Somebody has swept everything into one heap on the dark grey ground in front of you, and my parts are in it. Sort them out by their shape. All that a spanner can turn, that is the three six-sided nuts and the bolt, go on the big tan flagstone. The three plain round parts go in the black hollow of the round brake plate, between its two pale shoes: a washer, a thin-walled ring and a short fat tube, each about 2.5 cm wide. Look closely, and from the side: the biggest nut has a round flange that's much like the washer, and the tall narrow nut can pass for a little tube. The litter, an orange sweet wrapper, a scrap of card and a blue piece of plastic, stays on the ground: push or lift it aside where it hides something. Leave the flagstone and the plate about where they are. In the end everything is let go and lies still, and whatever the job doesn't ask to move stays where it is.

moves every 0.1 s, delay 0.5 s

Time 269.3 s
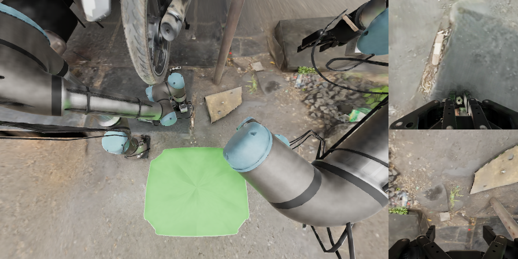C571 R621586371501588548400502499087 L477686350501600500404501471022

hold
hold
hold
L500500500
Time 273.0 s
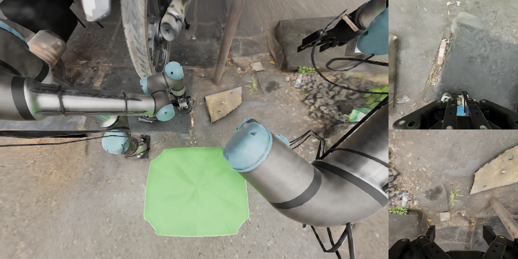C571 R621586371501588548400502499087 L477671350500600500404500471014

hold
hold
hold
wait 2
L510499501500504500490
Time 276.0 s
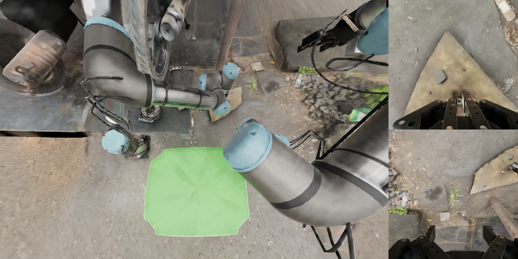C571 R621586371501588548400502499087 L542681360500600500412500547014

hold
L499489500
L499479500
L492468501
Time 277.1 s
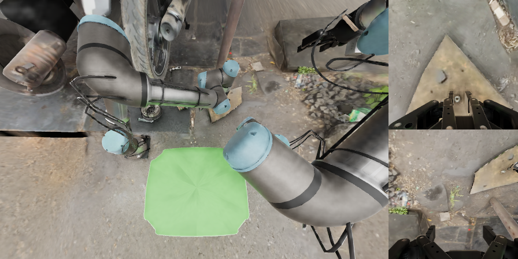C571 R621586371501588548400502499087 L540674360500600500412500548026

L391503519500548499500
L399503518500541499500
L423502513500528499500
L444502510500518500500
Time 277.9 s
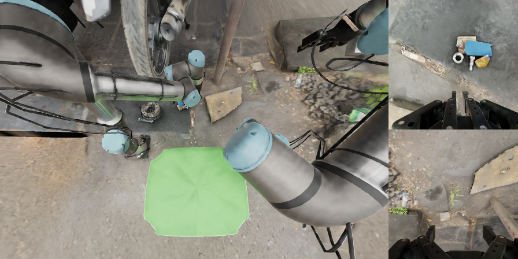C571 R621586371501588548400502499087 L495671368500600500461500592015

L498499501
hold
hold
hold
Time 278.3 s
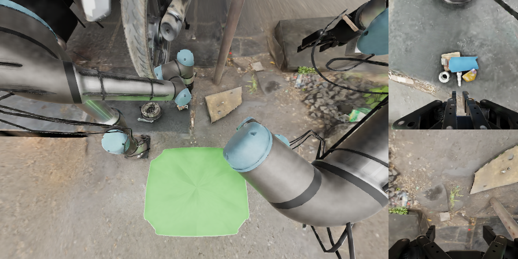C571 R621586371501588548400502499087 L487672370499600499469500595015

hold
hold
L501507500
L501515500
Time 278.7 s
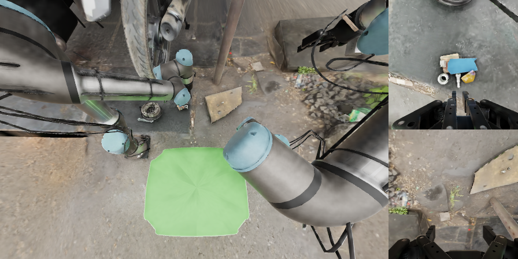C571 R621586371501588548400502499087 L487671370500600500469500595015

L500531500
L500545500
L499545499
L499541499
L499529499
L499520499
L499512499
L500507500
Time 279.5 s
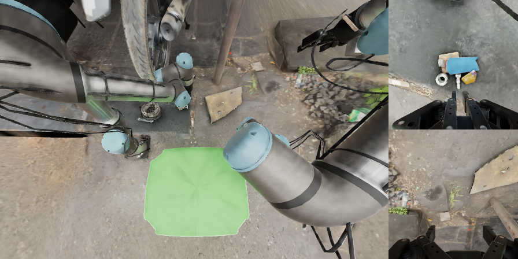C571 R621586371501588548400502499087 L487679370500600500469500595015

L500504500
L500503500
hold
hold
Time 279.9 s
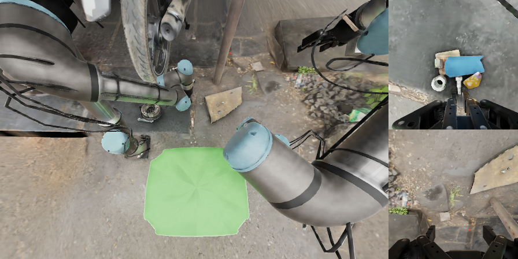C571 R621586371501588548400502499087 L487685370500600500469500595015

hold
hold
hold
hold
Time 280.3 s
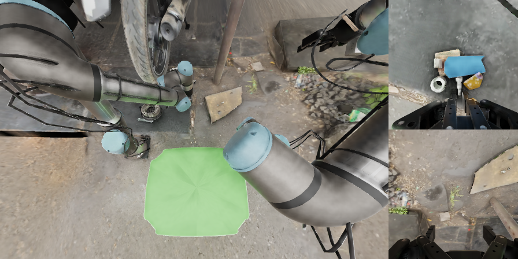C571 R621586371501588548400502499087 L487686370500600500469500595015

L500499500500500500484
L500499500500499500484
L500499500500499500484
hold
L500499500500500500490
L500499500500501499494
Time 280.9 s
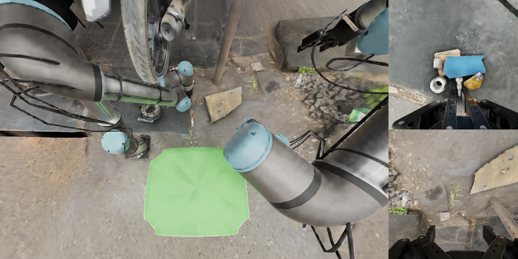C571 R621586371501588548400502499087 L487686370500600499469500595015

L500492500501501499494
L500486500500501500494
L500471500
L500458500
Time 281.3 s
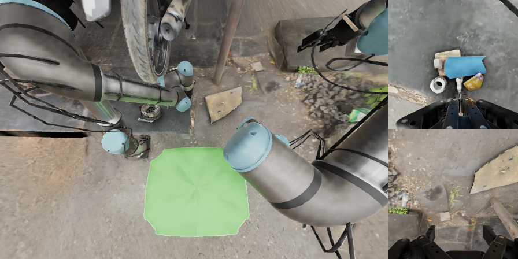C571 R621586371501588548400502499087 L487686370499600499469500595006

L500456500
L500458500
L500470500
L500481500
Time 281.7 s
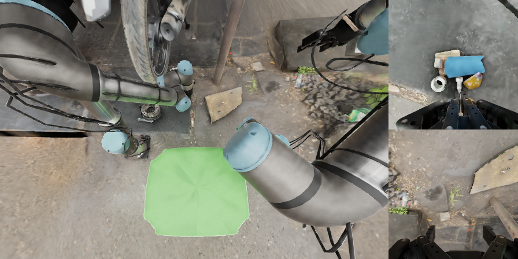C571 R621586371501588548400502499087 L487684370500600500469500595006

L500490500
L500495500
hold
hold
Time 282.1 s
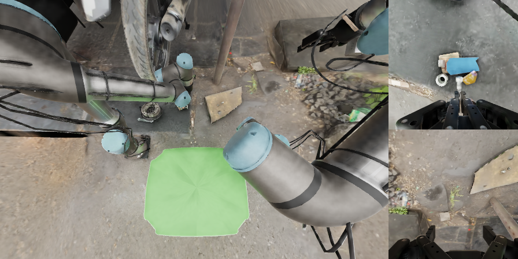C571 R621586371501588548400502499087 L487674370500600499469500595006

hold
L500503500
L500503500
L500502500
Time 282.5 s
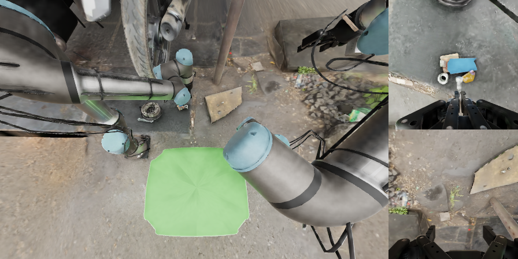C571 R621586371501588548400502499087 L487671370500600499469500595006

L499503499
L499502499
hold
hold
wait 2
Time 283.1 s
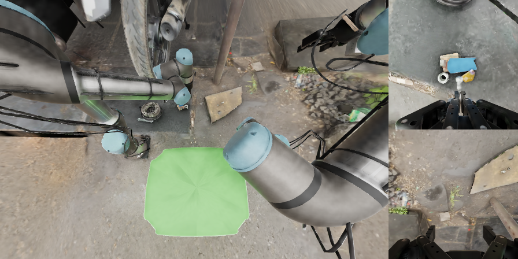C571 R621586371501588548400502499087 L487671370500600500469500595006

hold
L509499501500497500494
L517499502500494500494
L541499506501488499494
L561499508501482499494
L581500511501477499494
L595500512500473500494
L603500513500471500494
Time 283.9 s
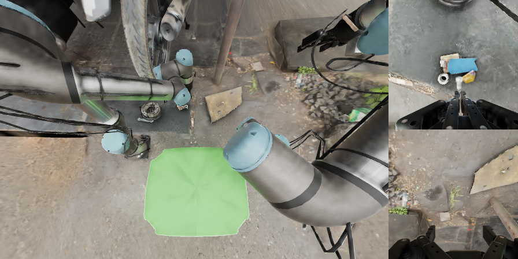C571 R621586371501588548400502499087 L487671370499600499468500595006

L608500513500470500494
L605501512500471500494
L602503512500473500494
L584512510500479500494
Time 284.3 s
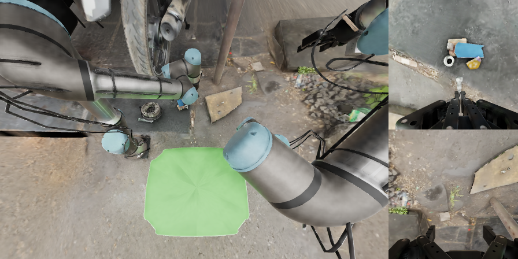C571 R621586371501588548400502499087 L503671372500600500454500589006

L568521508500485500494
L546526505500491500494
L528529503500495500494
L515524502
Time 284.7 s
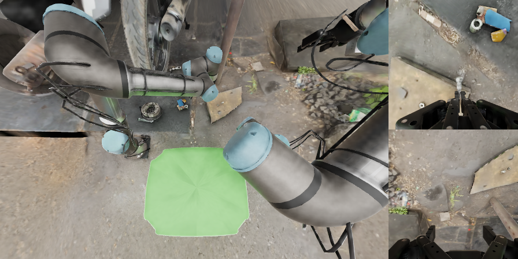C571 R621586371501588548400502499087 L528671375500600500434500575006

L508519501
L504513501
L503508501
L501505501500500500514
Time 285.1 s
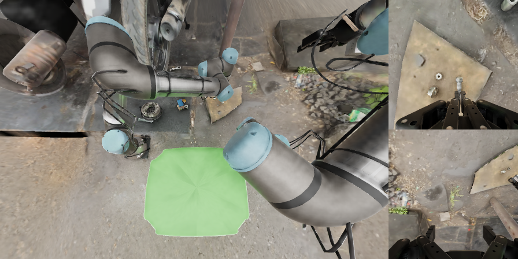C571 R621586371501588548400502499087 L543676377500600500425500566006

L501503500500500500512
L500502500500500500512
L500501500500500500512
L500501500500500500510
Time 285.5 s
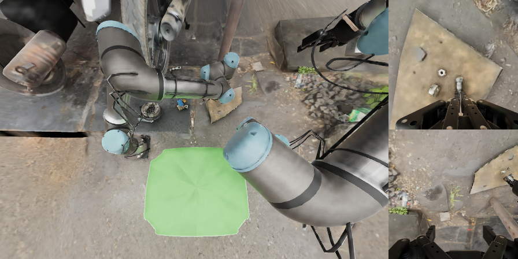C571 R621586371501588548400502499087 L545680377500600500425500566006

hold
hold
hold
hold
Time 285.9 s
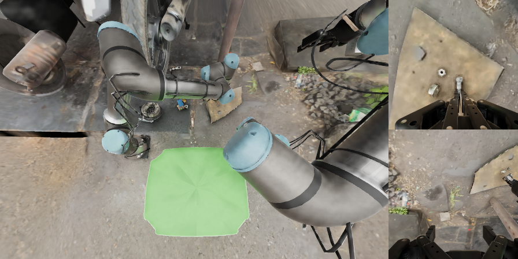C571 R621586371501588548400502499087 L545681377500600500425500566019

L500491500
L500482500
L495470499
L492458499
L476461496500497499500
L461467493500493499500
L438478488500480499531
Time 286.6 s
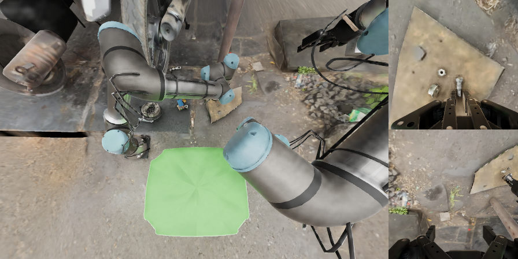C571 R621586371501588548400502499087 L545681377499600500425500566018

L420488484500467499531
L407494481500455499531
L399498480500446500531
L394500479500440500524
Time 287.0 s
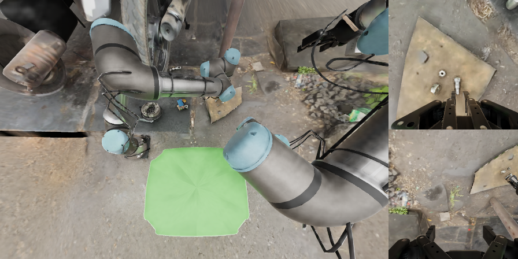C571 R621586371501588548400502499087 L541673376499600500424500565018

L392501478500437500510
L392502478500439500500
L392502478501441500500
L403502480501454500500
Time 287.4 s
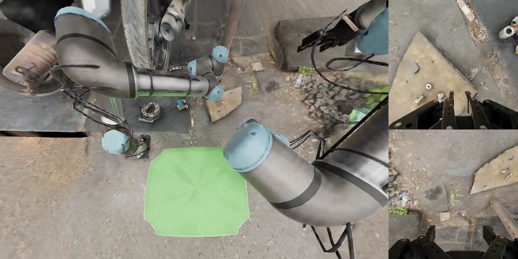C571 R621586371501588548400502499087 L522670372500600500409500541038

L414502482501466500500
L436501487500479499500
L454501491500488499500
L472500495500494499500
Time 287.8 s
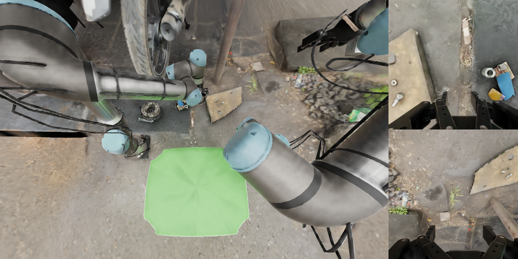C571 R621586371501588548400502499087 L496671367500600499400500491048

L484500497500497500500
L492499498
L496499499
L498499500
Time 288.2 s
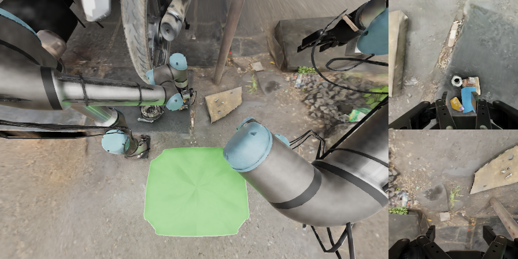C571 R621586371501588548400502499087 L477671363500600500407500464048

hold
hold
hold
L500505500
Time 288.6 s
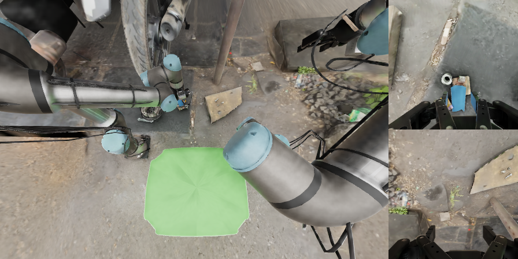C571 R621586371501588548400502499087 L473672362500600500407500462048

L500511500
L501523500
L501535500
L501535500
L500532500
L500523500
L500516500
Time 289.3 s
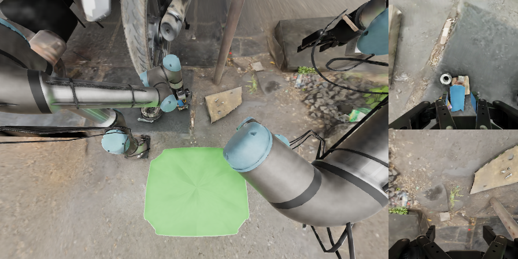C571 R621586371501588548400502499087 L473673362500600500408500462048

L500510500
L500507500
L500505500
L500504500
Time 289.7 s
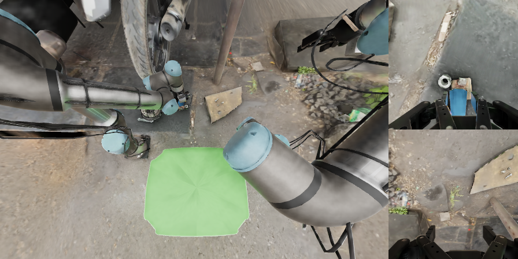C571 R621586371501588548400502499087 L473680362500600500408500462048

L501504500
L501504500
L501503500500500500460
L500503500500499500460
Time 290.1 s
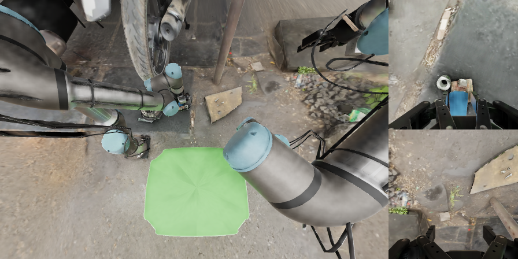C571 R621586371501588548400502499087 L473683362500600500408500462048

L500502500500499500460
L500502500
L500502500500500500460
L500501500500501500461
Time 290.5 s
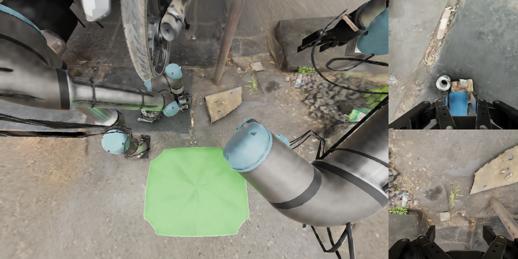C571 R621586371501588548400502499087 L473683362500600500408500462048

L500495499500501500461
L500488499500501500461
L500475500
L501462500
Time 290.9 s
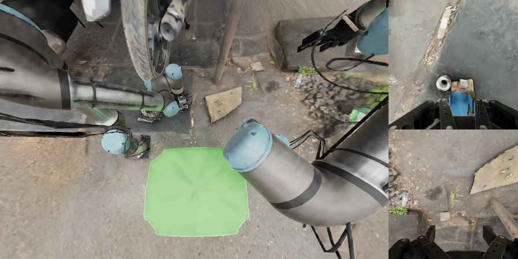C571 R621586371501588548400502499087 L473684362500600500408500461039

L502460500
L501462500
L501472500
L501481500
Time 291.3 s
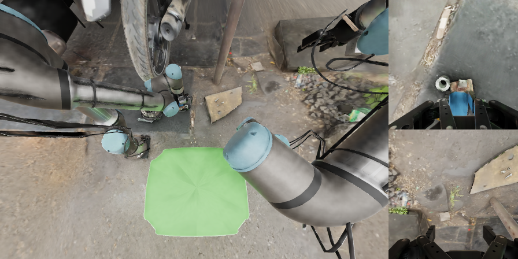C571 R621586371501588548400502499087 L473683362499600500408499462039

L501489500
L501493500
L501496500
hold
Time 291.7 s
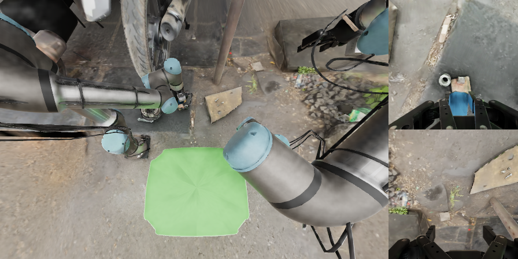C571 R621586371501588548400502499087 L473674362499600500408499462039

hold
hold
L500502500
L500502500
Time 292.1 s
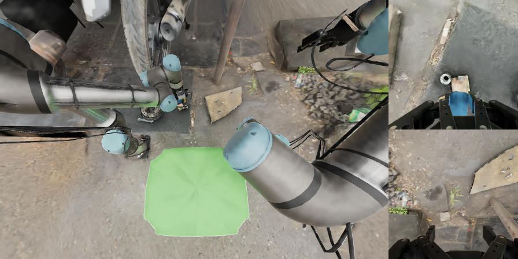C571 R621586371501588548400502499087 L473671362500600500408500462039

L500502500
L500502500
L499502500
hold
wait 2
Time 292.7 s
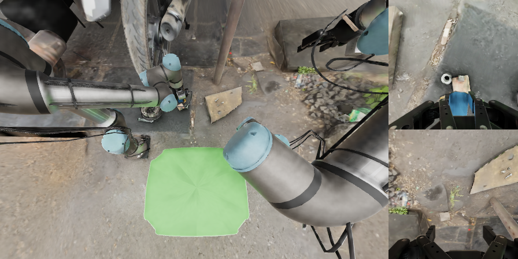C571 R621586371501588548400502499087 L473671362500600500408500462039

hold
hold
L495500493
L490500486
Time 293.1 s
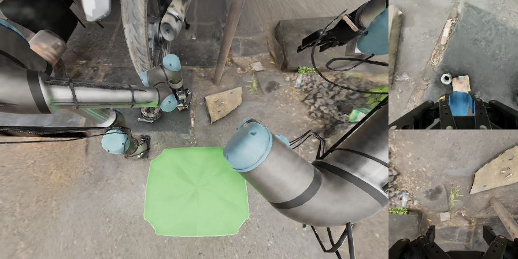C571 R621586371501588548400502499087 L473671362500600500408500462039

L477499468
L466499452
L460502444
L457506441
L464519451
L471530462
L482534475
L489534486
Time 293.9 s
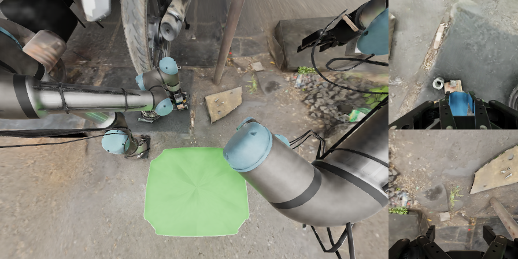C571 R621586371501588548400502499087 L467671354500600500408500462039

L495527492
L497521496
L499513498
L500508499
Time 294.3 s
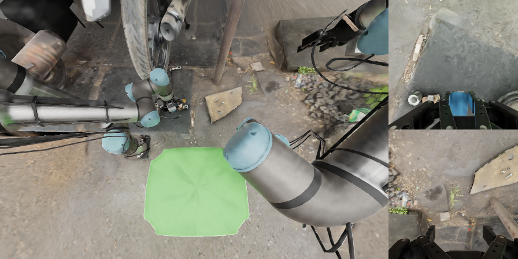C571 R621586371501588548400502499087 L459676343500600500408500462039

L500504500500500500514
L501502500500500500508
L501501500500500500508
L501501500500500500508
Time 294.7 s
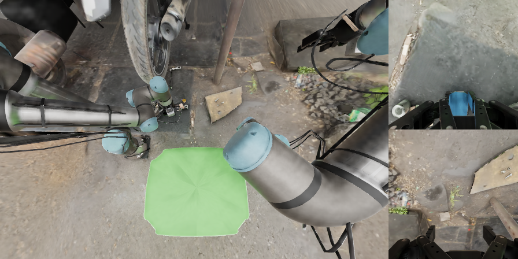C571 R621586371501588548400502499087 L457682341500600500408500462039

L500500500500500500508
hold
hold
hold
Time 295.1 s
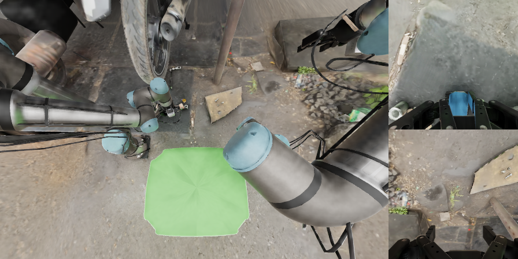C571 R621586371501588548400502499087 L457684341500600500408500462039

L500497500
L500494500
L500487500
L501480500
